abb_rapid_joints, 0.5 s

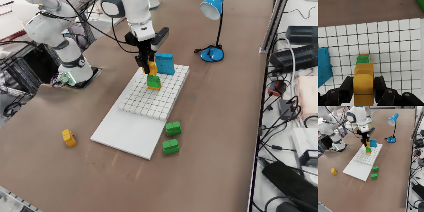R joints -4 -2 2 -136 2 134 2, 492 -12 180, 0 2 -100, -8 -100 -2, 31. Camera 857 -626 722, -33 57 -75, 92 37 -12
MoveAbsJ [-4.5,-2.4,2.4,-136.2,1.6,133.9,2.3], vmax, fine, tool0;
g_MoveTo 31.0;

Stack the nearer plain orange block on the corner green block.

MoveAbsJ [-3.5,-0.5,3.4,-137.3,-0.7,137.3,1.6], vmax, fine, tool0;
g_MoveTo 0.0;
